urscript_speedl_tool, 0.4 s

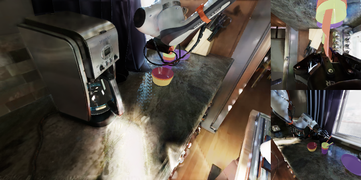R 232 216 795, 64 38 67, -73 1 68, 18. Camera 428, 1 61 79, 100 -1 0

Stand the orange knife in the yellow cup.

speedl(in_tool([0.022, 0.000, 0.010, -0.01, -0.01, -0.01]), a=5)
rq_move(255)
